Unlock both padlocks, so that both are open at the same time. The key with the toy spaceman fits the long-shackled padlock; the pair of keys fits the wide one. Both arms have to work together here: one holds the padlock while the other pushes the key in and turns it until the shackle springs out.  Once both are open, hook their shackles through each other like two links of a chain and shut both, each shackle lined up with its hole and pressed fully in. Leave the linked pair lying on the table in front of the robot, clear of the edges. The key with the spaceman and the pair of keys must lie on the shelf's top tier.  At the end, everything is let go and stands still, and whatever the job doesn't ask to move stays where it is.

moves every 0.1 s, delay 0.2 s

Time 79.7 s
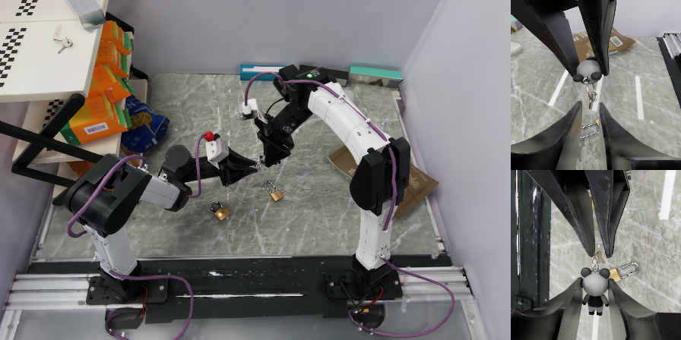C559 R510688372439573471489529595029 L505691371598488517517501402018

L500500499500500501482
L500500499500500500490
hold
hold
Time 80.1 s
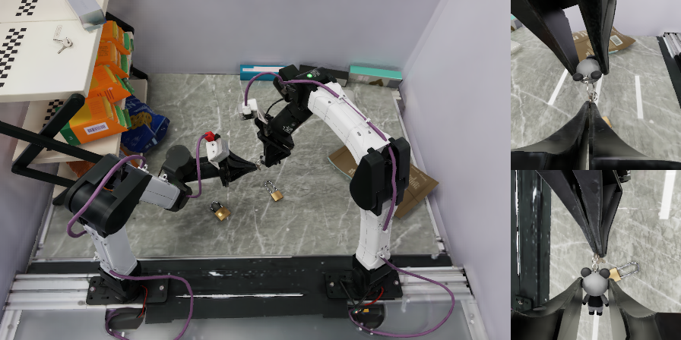C559 R510689372439573470490529595029 L506692371598489517517500402001

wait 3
R500500498502499502490 L500498499506498505499
R501501497505498504490 L501498499511496511499
R502501497507497506490 L501498499516494515499
R501497498510496509490 L499493501521492516499
R500494499512496510490 L497491506524491516499
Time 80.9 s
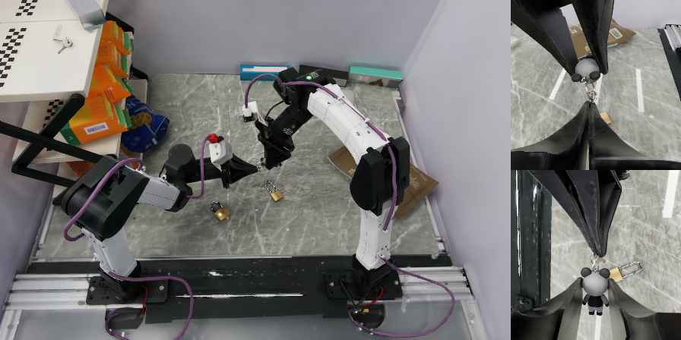C559 R511691371439573470490531595029 L507694369599497517517504401001

R499494498511495511490 L496494510524489518499
R498493497511494512490 L496499512523488519499
R496490499512494513490 L496503511521488521499
R497489501514495513490 L496505509520489521499
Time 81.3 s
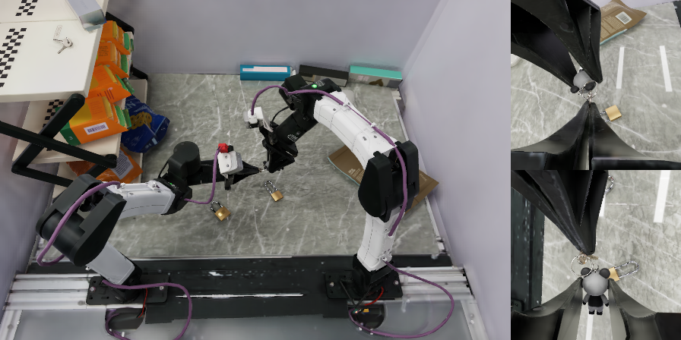C559 R513694370436572472486525596029 L508690368597507522520528406001

R496489501513495513490 L495504510520489521499
R496489501513495514490 L495503510521489521499
R495489501513494514490 L494503511521489521499
R495489501513494514490 L493502511521488521499
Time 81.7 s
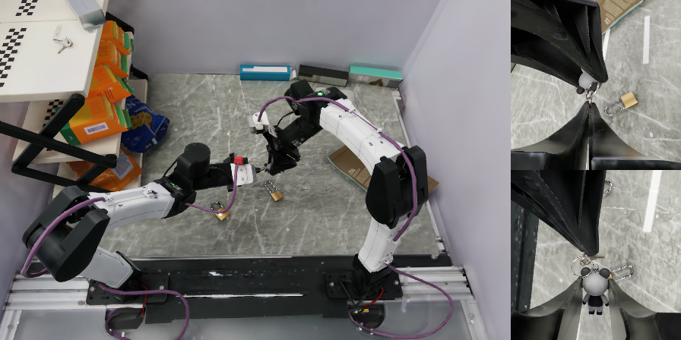C559 R514695370432569476482516597029 L509691367593520531518548414001

R494488501513494514490 L492500511521488520499
R494488501513494514490 L491499512522488520499
R493488500513494514490 L491497512522488520499
R493486500511495512517 L491495513517490514499
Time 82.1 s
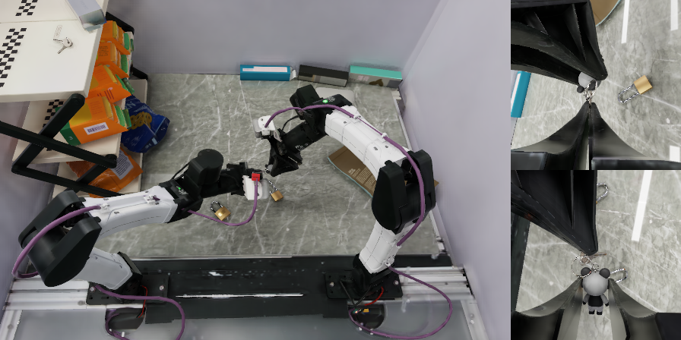C559 R514697370427565479479508597029 L509693366586531541512565425001

R493485500509496510517 L491493513511491509499
R493484501507497508515 L491492513507493504499
R494485502507497508500 L496490510505496500499
R494486502506497507500 L500487507504498498499
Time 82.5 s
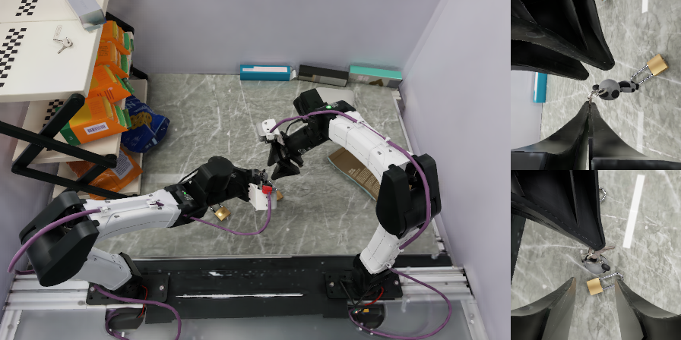C559 R514697370425563480477503597045 L507695368578538551507575434001

R495486501506497506500 L501487506503499497499
R495487501505498505500 L502487505503500497499
R496491501504498504500 L502489503502500497499
R497495501502499502500 L501493502
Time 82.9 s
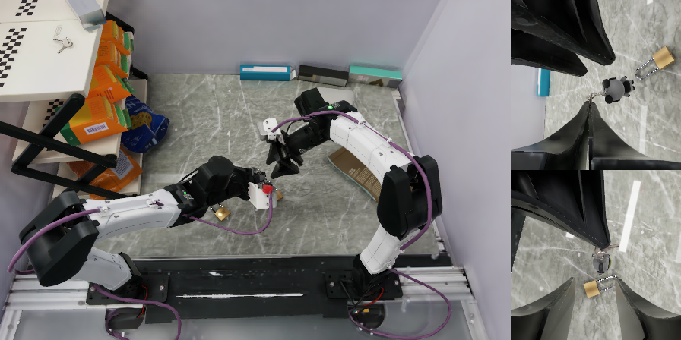C559 R513695370423560481475499597045 L507694369577537553507576436001

R507493502 L496492497
R517489504 L490491493502500499499
R522492504497507494500 L484496481507498505499
R523497504494513489500 L479508471511496512499
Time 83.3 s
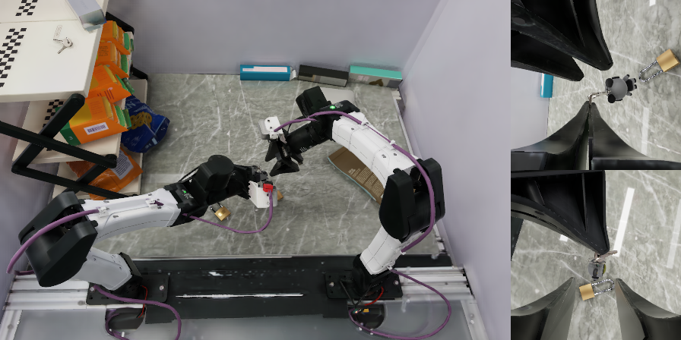C559 R514692371421559482474495596045 L507691369577534553509578437001

R516514498489522481500 L481533462516492524499
R513528498486530474500 L485552459520489533499
R511537499485535470500 L486557466523485536499
R508541502485536469500 L482554473526482536499
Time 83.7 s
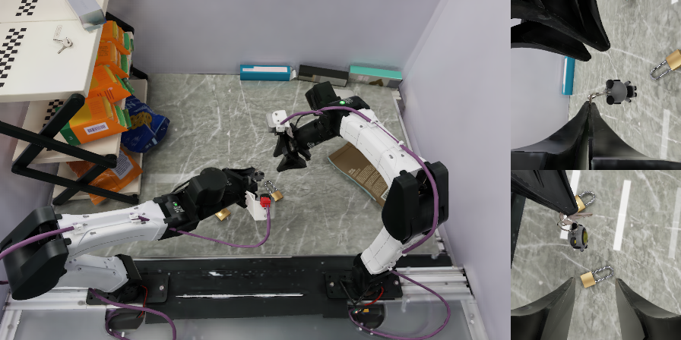C559 R519692372424565490488502599045 L506687358574531559503587451001

R509535507489533472500 L479542484524482530499
R510530510491530476500 L479530490522483523499
R511533509491530476500 L479518497516486515499
R510536508490530475500 L481514500511490511499
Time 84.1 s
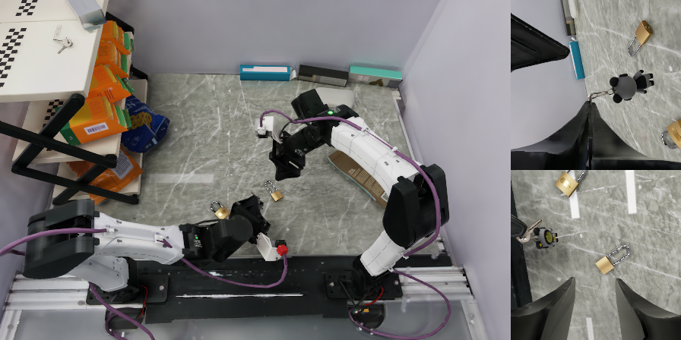C559 R519699370439579499514513598045 L507700348558536573479593470001

R509541507489534471500 L483513501506493508499
R509543507488537468500 L485515501504495507499
R510542508489541466500 L488518499502497507499
R512539507489542465500 L489519498501498507499
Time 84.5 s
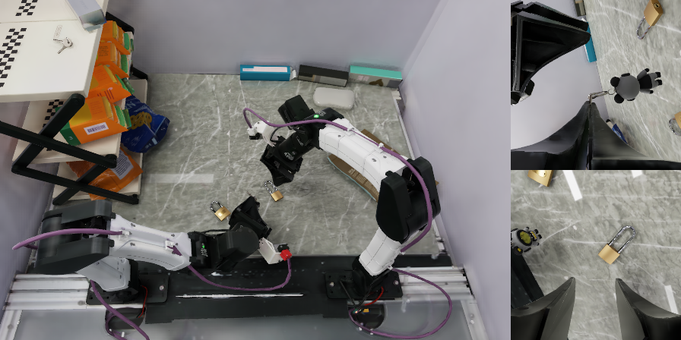C559 R519709370457590501540518590045 L505698349551531580479595477001

R515535505490539466505 L489521497500499508499
R515531503491536468505 L491519497500499507499
R516523501494529473500 L494512498500500505499
R515517499496523477500 L497505499
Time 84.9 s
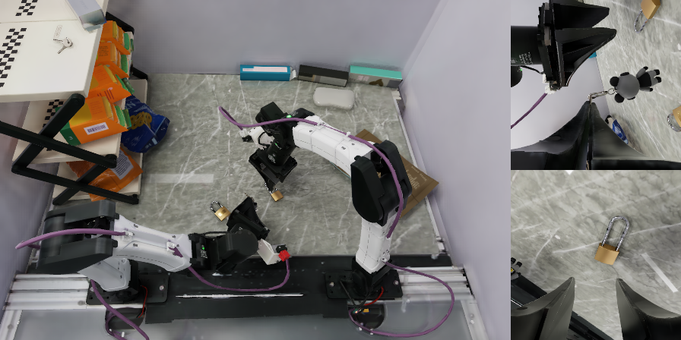C559 R519719372482598499570513570049 L503702348549533581475594477001

R514510499498515483500
R512506500500510486500
R511505500500506489500
R510505501501504490500
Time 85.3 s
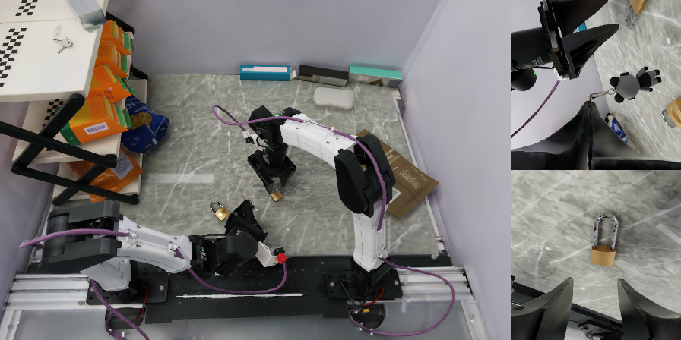C559 R520722371492600497582508557049 L502703348548533581473594478001

R509505501501503490500
R509505502501502490500
R508504501501501491500
R507503501501501493500
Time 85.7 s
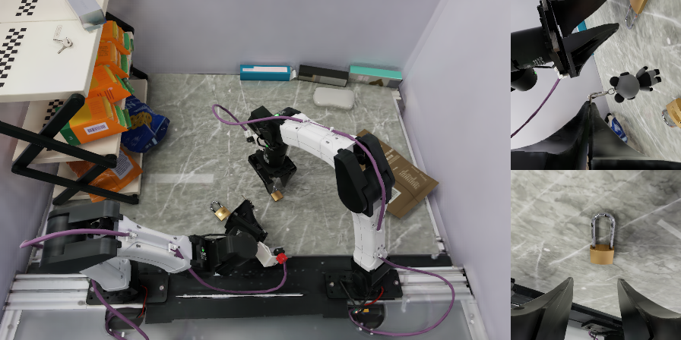C559 R521723371496600497583505555049 L502703348548534581473594478001

R506501501501501496500
R503500502
hold
hold
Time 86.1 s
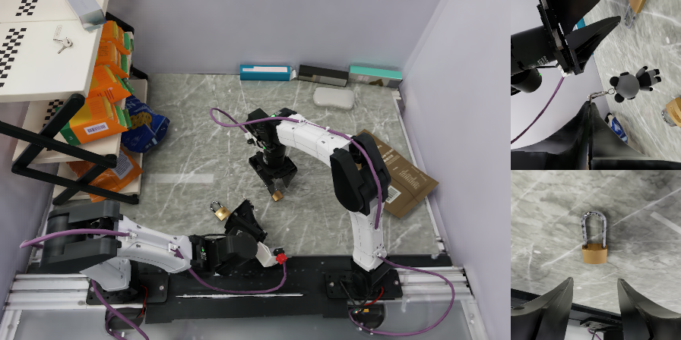C559 R523723371502600498584500554049 L502704348548534581472593477001

hold
hold
hold
hold
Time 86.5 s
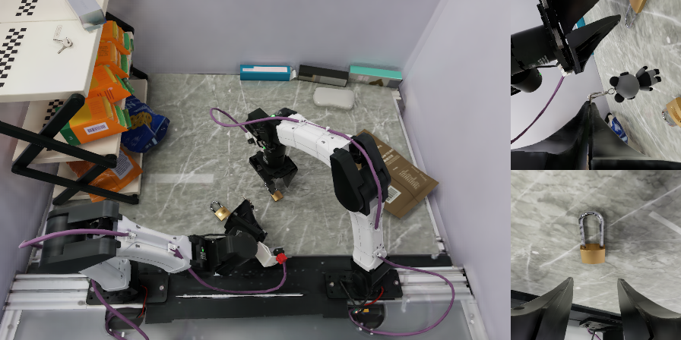C559 R523723371502600498584499554049 L502703348548534581472593478001

hold
R498509499
R497516498500501501500
R497520497
R499523496
R499522497
R498519497
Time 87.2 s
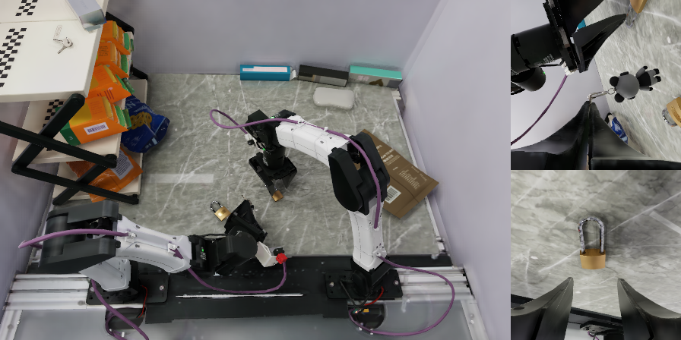C559 R523727371502600498584499554049 L502703348548534581472593478001

R498514498
R498513497
R499513497
R499515496
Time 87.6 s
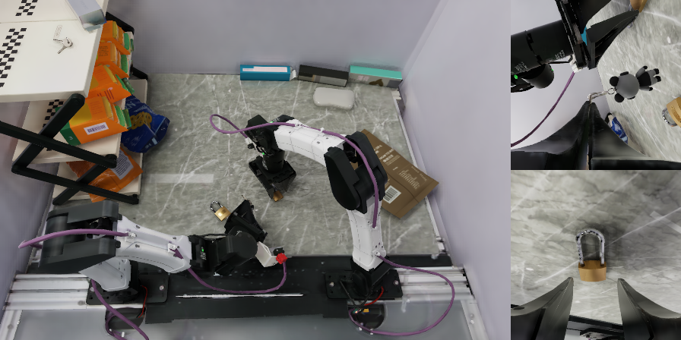C559 R522730371502600498585499553049 L502703348548534581472593478001

R500515496
R499512496
R500509496
R500507496
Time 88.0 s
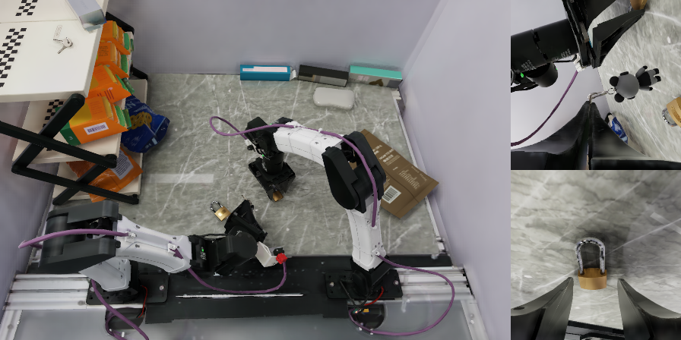C559 R522733371502600498585499553049 L502703348548534581472593478001

R500506496
R501506495
R501506495
R500505495
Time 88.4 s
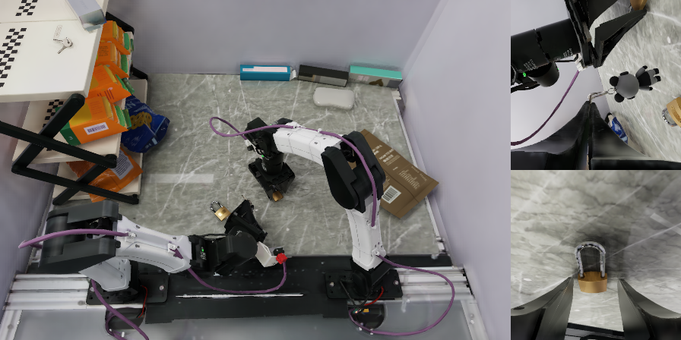C559 R522733372502600499585499553049 L502703348548534581472593478001

R499502498
hold
hold
hold
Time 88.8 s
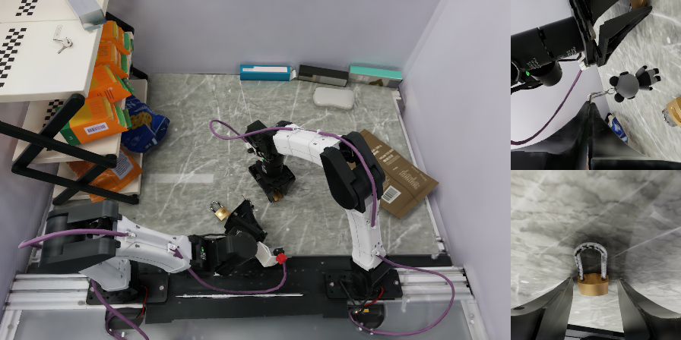C559 R522735371502600498585499553049 L502703348548534581472593478001

hold
R501499500499501500460
R501499500499501500460
R500499500499501500461
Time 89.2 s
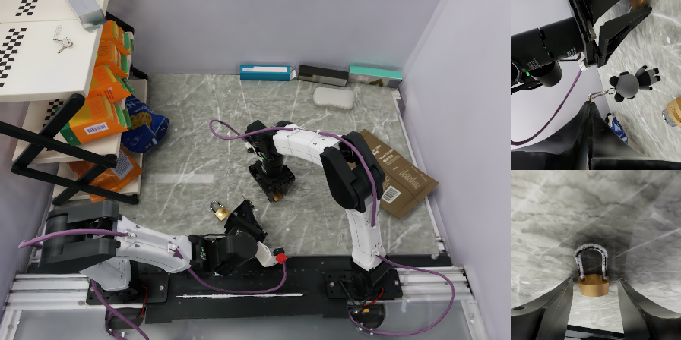C559 R522735371502600498585499553039 L502703348548534581472593477001

R500499499500500500471
R500499499500500500471
R500499499500500500471
hold
